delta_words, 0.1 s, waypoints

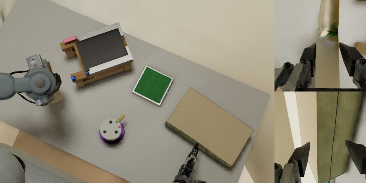R 205 1283 104, 39 42 82, -18 91 -38, 59. L -319 1254 348, -13 95 28, 94 3 35, 37. Camera 1380, 0 97 24, 100 0 0

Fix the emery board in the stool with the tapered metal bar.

R right 0 tipaway 0 open 1 L right 26 up 65 away 15 tipaway 1 cw 1 tipright 2 close 37
